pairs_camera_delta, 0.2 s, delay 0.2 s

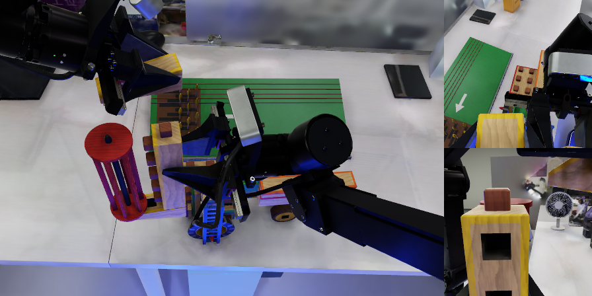R -64 15 482, -96 3 -29, -19 -81 56, 31. L -65 -92 450, 78 11 61, 31 78 -54, 31. Camera 701, 4 -57 -82

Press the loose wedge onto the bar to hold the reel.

R: position x=+0 y=+0 z=+0 grip=-31 | L: position x=+1 y=+43 z=-50 rotation rx=+0.1 ry=+5.2 rz=+5.4 grip=-31
